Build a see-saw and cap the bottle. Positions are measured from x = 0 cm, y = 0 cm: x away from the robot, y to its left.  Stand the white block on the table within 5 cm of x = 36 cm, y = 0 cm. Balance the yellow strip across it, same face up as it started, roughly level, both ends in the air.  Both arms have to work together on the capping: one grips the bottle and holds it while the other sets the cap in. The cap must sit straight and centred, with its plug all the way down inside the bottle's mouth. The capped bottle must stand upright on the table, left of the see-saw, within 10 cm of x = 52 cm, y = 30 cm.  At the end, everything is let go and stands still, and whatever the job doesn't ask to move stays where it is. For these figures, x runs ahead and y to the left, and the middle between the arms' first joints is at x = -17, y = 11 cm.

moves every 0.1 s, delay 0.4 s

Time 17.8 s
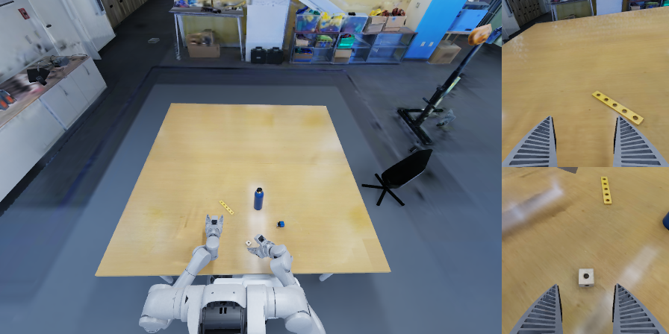C549 R511828372459582541571500570076e559771260 L450820422485559579599512510086e410771289

L523506509494488493500
L513506506497493496500
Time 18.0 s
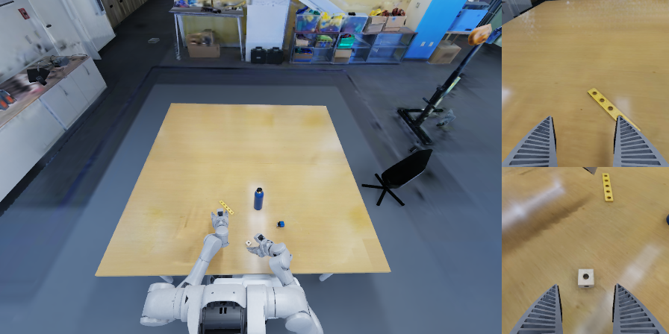C549 R510828373459581541571501571076e557771261 L455825429477568569597507525086e428771299

L506503503499497499500
Re495501498 L501500502
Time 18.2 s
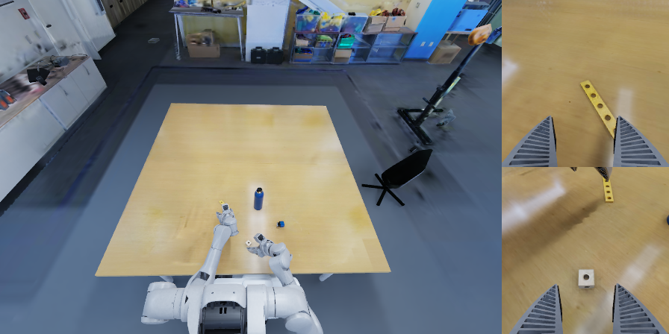C549 R510828373459581541571501571076e557771261 L462828431475575561593502536086e441768307

Re495501498
hold
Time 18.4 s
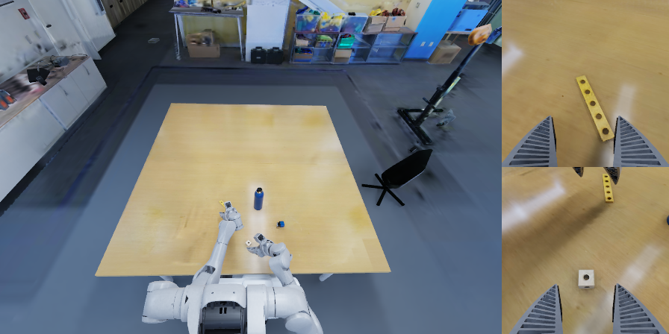C549 R510828373459581541571500571076e557771261 L465829432474578557591500541086e446765310

hold
hold
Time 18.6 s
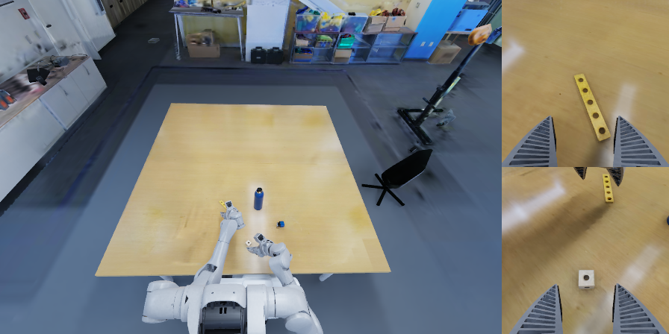C549 R510828373459581541571500571076e557771261 L466830433474578557591500541086e447765311

hold
hold
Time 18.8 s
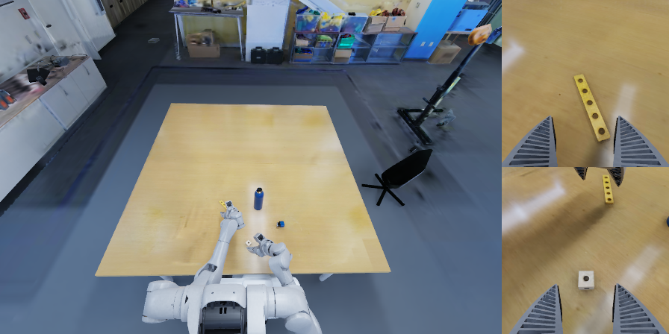C549 R509828373459581541571500571076e556771261 L466829433474578557591500542086e447765311

hold
R497506502500500499491 L499508502
R494512505500501499491 L499515505
R490519513501501500488 L498521507
R487525517501501500492 L497523508
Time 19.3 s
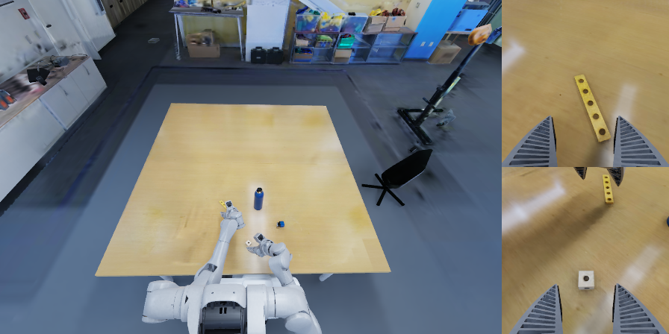C549 R510828373459581541571500571076e556771261 L465829433473578557591500542086e447765311

R488521514500500501493 L497518506
R490514511 L498512504
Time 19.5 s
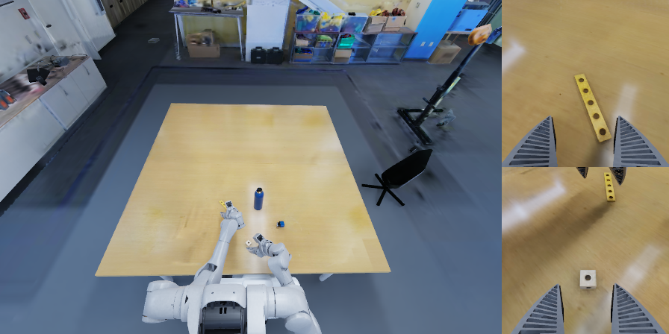C549 R508831373459582540571500571067e554772261 L465832433473578557591501542086e446764312

R494508509e486502503 L499506503
R495505506e486501501 L499504502
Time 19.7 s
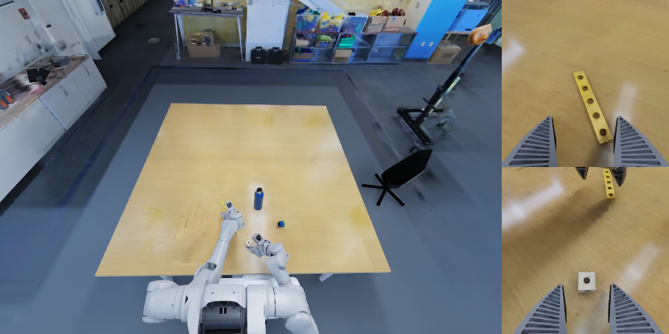C549 R506836376460582541571499570059e551772262 L465837435473578557591500542086e445764314

R496501503 L500502502
R500500503
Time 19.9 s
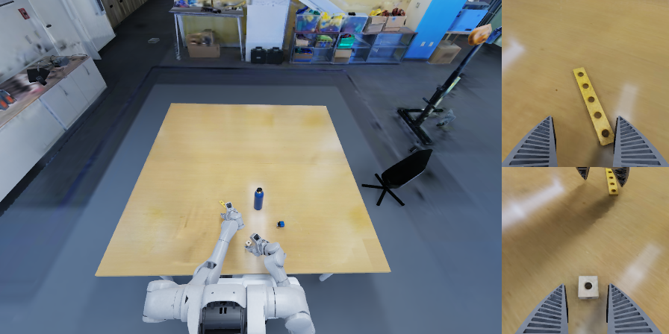C549 R504839378459582541571500570057e549773263 L464839435473578557591501542086e445764315

R502499503
R502499503
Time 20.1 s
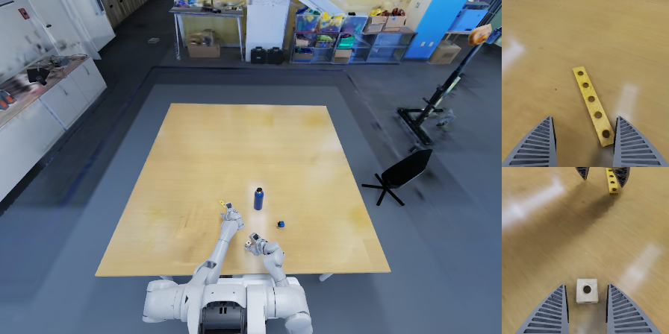C549 R503841378459582541571500571057e547773263 L464840436473578557591501542086e444764315

R502498503
R502498503
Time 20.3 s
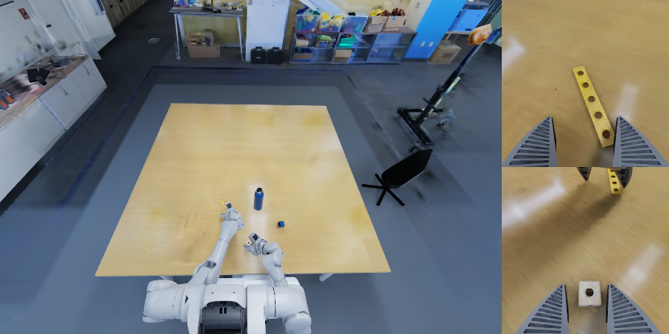C549 R502841378459581541571501571057e546773263 L464840436473578557591501542086e444763315

R502499502
hold
hold
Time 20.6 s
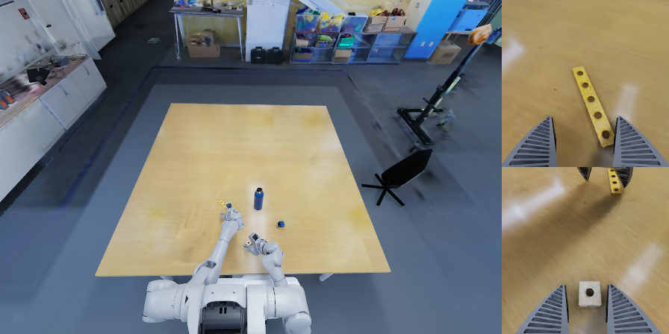C549 R502841379459581541571501571057e546773263 L464840436473578557591501542086e444763315

hold
hold
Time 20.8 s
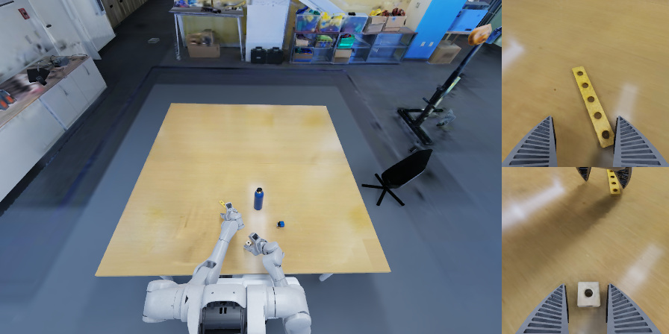C549 R503841379459581541571500570057e546773264 L464841436473578557591501542086e444763315

R500500500500500500461
R500500500500500500461
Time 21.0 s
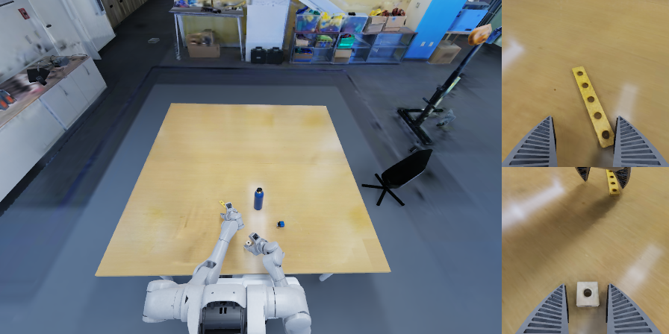C549 R503841379459581541571500570057e546773264 L464841436473578557591501542086e444763315

R500500500500500500480
R500500500500500500488
R500500500500500500488
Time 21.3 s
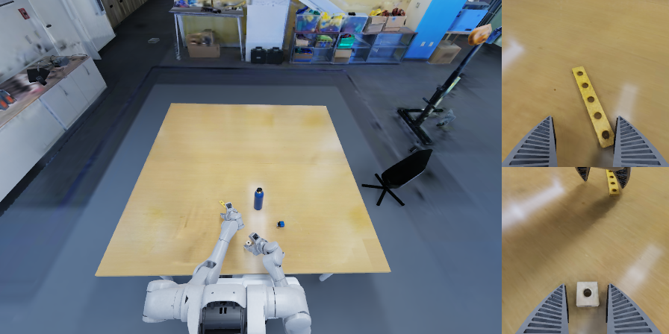C549 R503841379459581541571500570038e546773264 L464841436473578557591500542086e444763315

R500500500500500500488
R500494500
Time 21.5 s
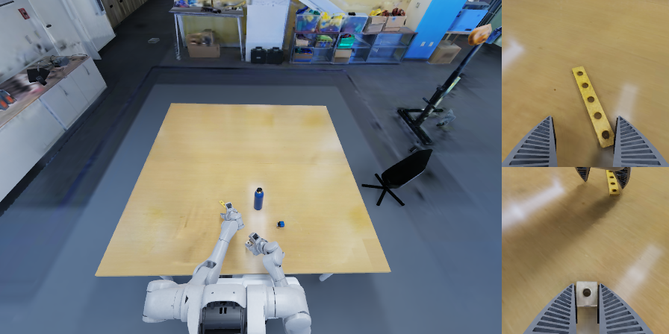C549 R503841379459581541571500570031e546773264 L464841436473578557591500542086e444763315

R500488501
R504482517
R506480531
R511487550
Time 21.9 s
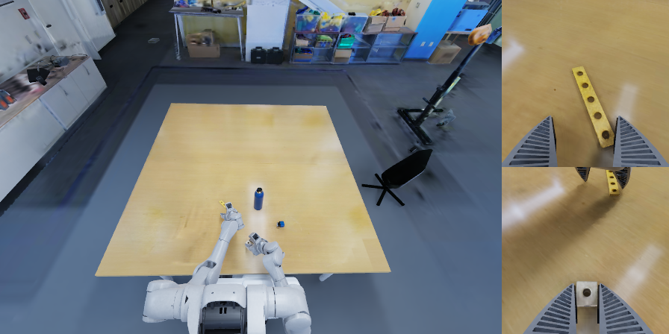C549 R503840379459581541571500571031e546773264 L464841436473578557591500542086e444763315

R513494560501502499490
R510502556
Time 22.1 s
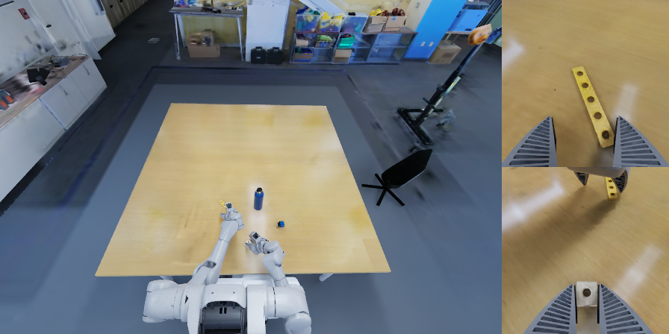C549 R503837381458581541571501571031e547774268 L464841436473578557591500542086e444763315

R505506547
R501511528 L499501500
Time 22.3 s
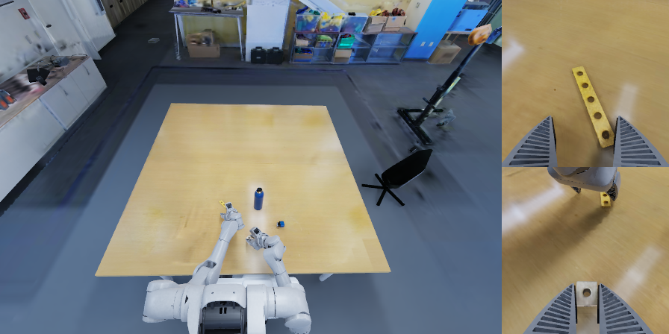C549 R505834390459582541571500570031e548774276 L464841436473578557591500542086e444763315

R500513514 L499503500
R498511503 L500504500
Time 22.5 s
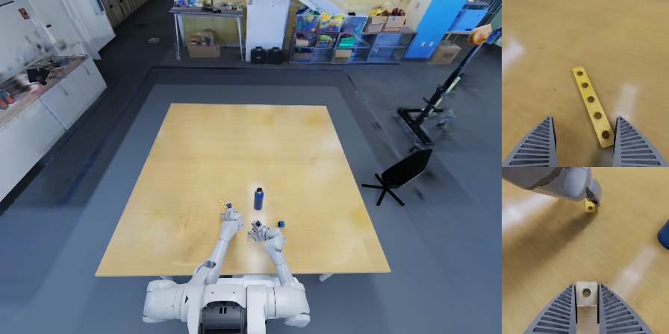C549 R508835401460582542572500569030e547774286 L464841436473578557591500542086e444763315

R498507500 L500504500
R498504499499500501530 L500502500500500500460
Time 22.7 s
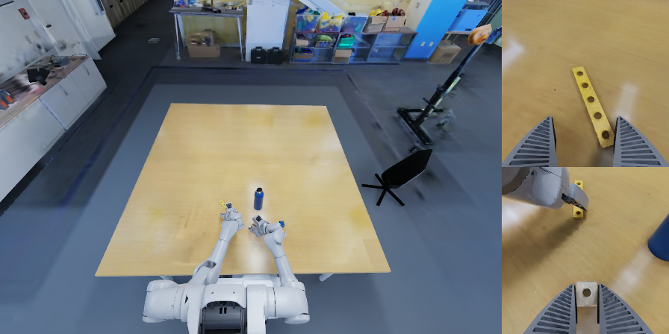C549 R509837408461582542572499569030e546774291 L464841436473578557591500542086e444763315

R498503499499500501530 L500501500500500500460
R498501499499500501522 L500500500500500500460
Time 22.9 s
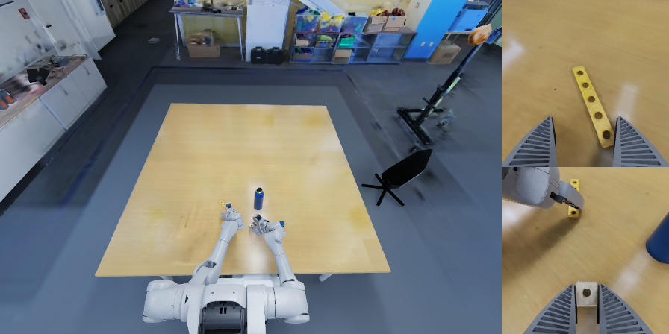C549 R509839409460581542572499569030e545774292 L464841436473578557591501542086e444763315

R498500499 L500500500500500500467
R498500499 L500500500500500500475
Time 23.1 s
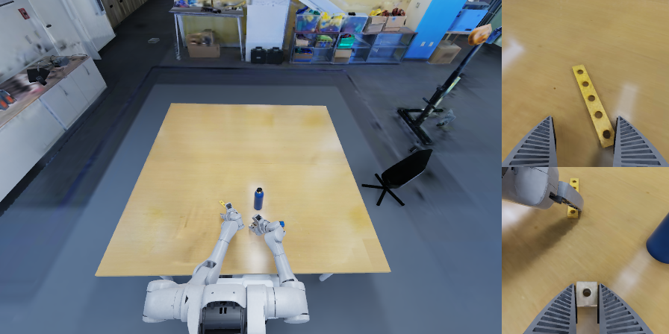C549 R509840409460582542572499569038e545774292 L464842436473578557591500542069e444763315

L500500500500500500488
L500500500500500500488
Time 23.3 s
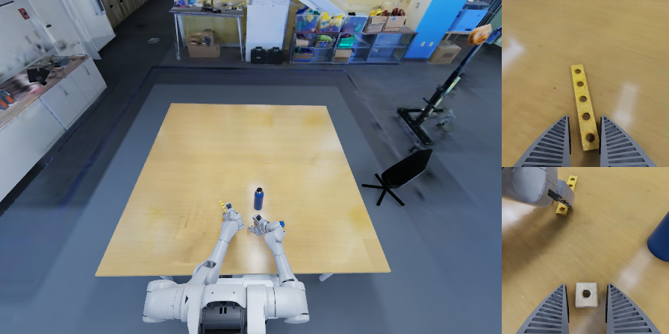C549 R509840409460582542572500569058e545774292 L464842436473578557591500542035e444763315

L500500500500500500488
hold
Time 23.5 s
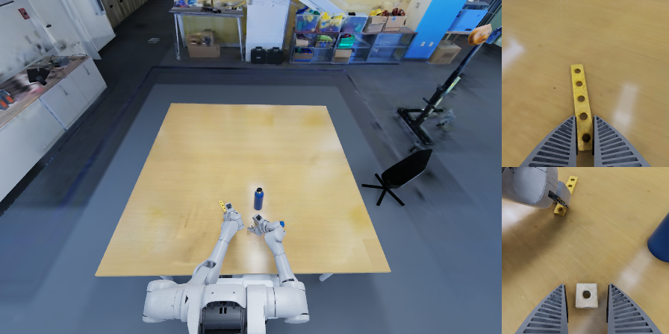C549 R508840409460581542572500569058e545774292 L464842436473578557591500542022e444763315

hold
hold
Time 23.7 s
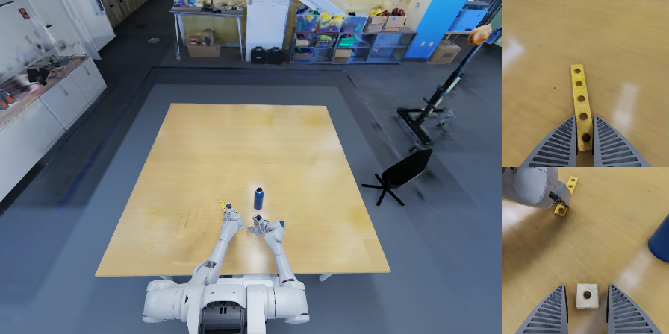C549 R508840409460581542572500569058e545774292 L464842436473578557591500542022e444763315

hold
R500494500500500500506 L500494500
R500487500500500500506 L501488500
R510475501501497499510 L514482491499508501490
R521467502501494497507 L529480483499517503490
R545475508500482487510 L541487471498527503490
R563486512500471479507 L548495462498533503490
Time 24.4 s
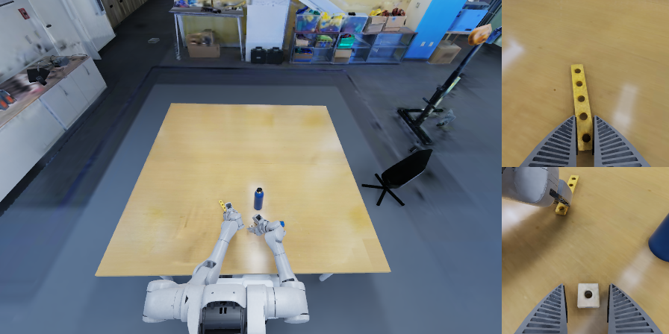C549 R508838408459581541572501569063e546774293 L464839437473577557591500542022e444764315

R577488515499467475510e579454550 L544500453498533501490
R577485513498467476507e572444547 L540503449498530499490
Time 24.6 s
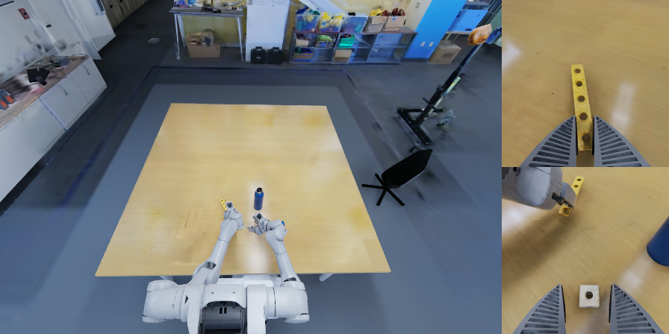C549 R510832408458582539569501572068e552772296 L469834434478577560595502532022e443765312

R585478515498470478505 L536501448498524498490
R581475513498473481500 L536498448499520498490
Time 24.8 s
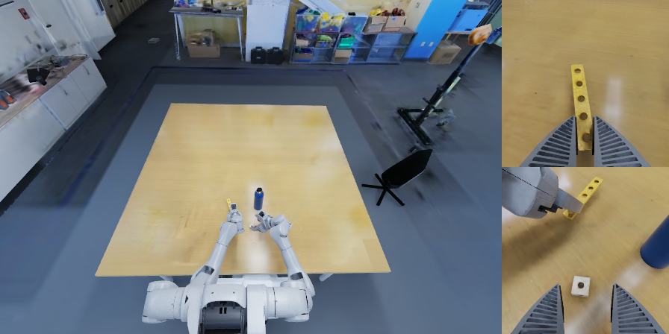C549 R520830408462587530553494585074e563768303 L480832428491577563600504509022e439768308

R571476512499478485500 L533497455499515499490
R562476512499483489500 L529499462499511499490
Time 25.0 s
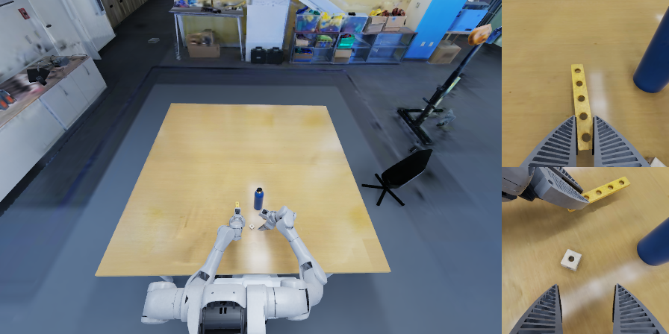C549 R533829408470593518529491595079e576758312 L490832419506578563599502488022e433770304

R540486509500489494500 L521504474500507499490
R524492510501494496500 L514510482500504500490
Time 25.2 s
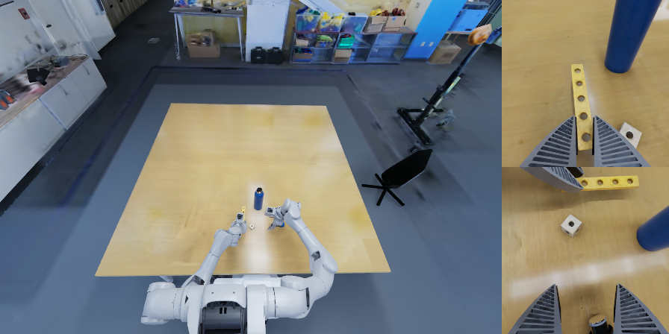C549 R547827408479597509508492599080e586747319 L497831409516578561596501474022e429771300

R509500503500497498500e505488503 L506511492e491499503
R503500502e506487503 L503510496e491498506
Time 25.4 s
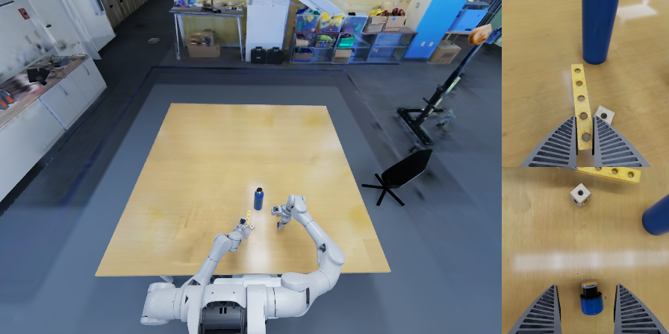C549 R559825409486599505495494600080e592738322 L503830402521578559594500466022e427772298

R502494507 L497507501
R500496505 L499504500
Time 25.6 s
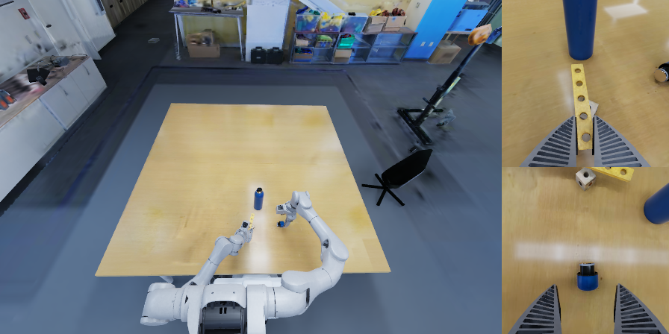C549 R564823411488599505491494599080e594734324 L506832399523577559593500463022e426772297

L501502499500501500529
Re503495500 L502501498500501500529
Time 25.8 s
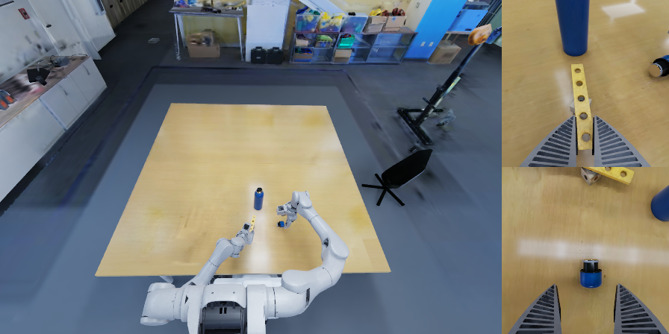C549 R565824410489599504490495599080e594733324 L507834398523578558593500463022e425772298

Re503495500 L502501498500500500521
R501497503 L503500498
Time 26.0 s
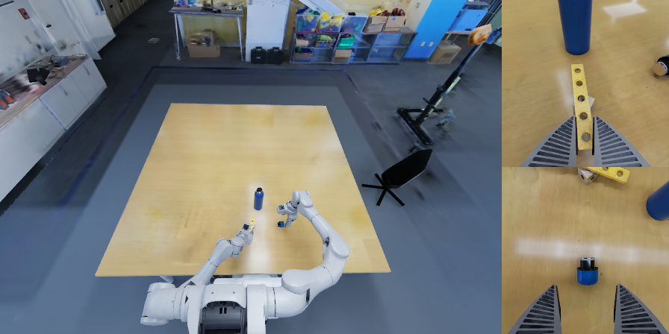C549 R565822411489599505490494599080e595732325 L506835398523578559593500463022e424772298

R500499501 L502501498
hold
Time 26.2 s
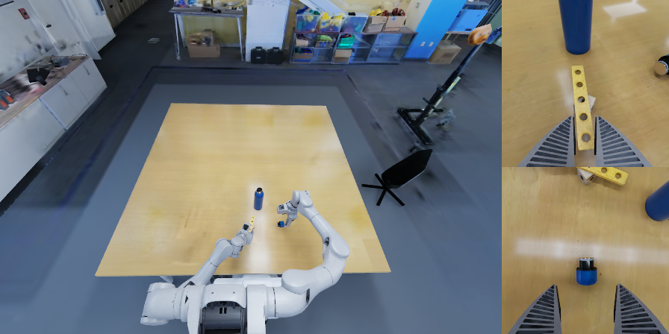C549 R565824410489599504489494599080e595731325 L506835398523578559593501463046e423772298

R501501499
hold
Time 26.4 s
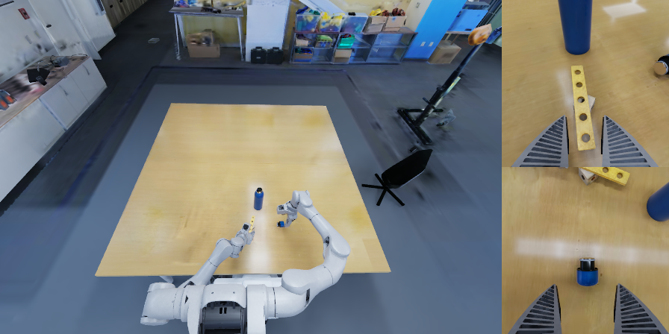C549 R565822412488599505489493599080e595730325 L507835398523578559593500463049e424772298

hold
hold
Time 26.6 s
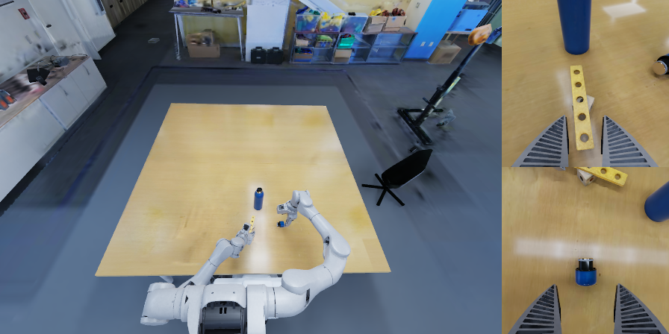C549 R565822412489599505489493599080e595730325 L507835398523578559593500463049e424772298

hold
L500493500500500500520
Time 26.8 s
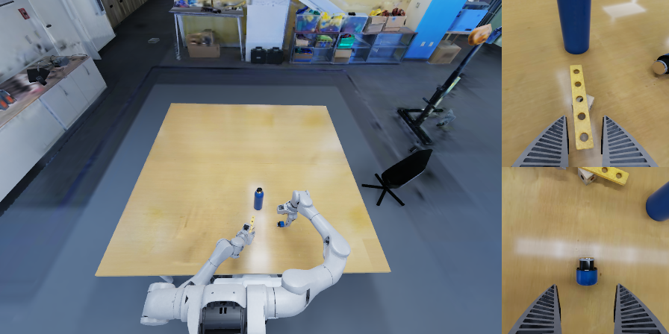C549 R565823411489599505489494599080e595730325 L507835398523578559593500463049e424772298

L500486500500500500520
L502476511504500498530
